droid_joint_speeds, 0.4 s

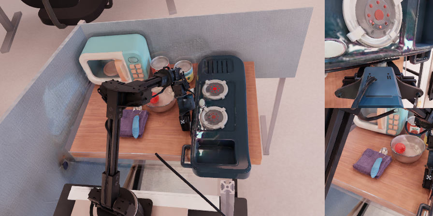R joints -16 37 -1 -18 83 75, 288 -135 27, -52 -16 -84, -85 -3 53, 26. Camera -198 -259 740, 59 23 -77, 14 -97 -18

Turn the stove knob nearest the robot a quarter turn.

[-0.10, -0.43, 0.58, 0.13, -0.85, 0.01, 1.00]
